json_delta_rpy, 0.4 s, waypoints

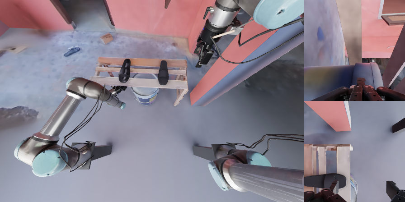R 482 -217 810, 0 1 -100, -100 6 0, 88. L 676 270 285, 64 -76 -11, 6 -9 99, 0. Camera 104 4 1178, 38 1 -92, 1 -100 -1

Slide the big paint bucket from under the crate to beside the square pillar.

{"right": {"position": {"x": -0.2, "y": -0.2, "z": 0.2}}, "left": {"position": {"x": -0.1, "y": -4.6, "z": 0.6}}}
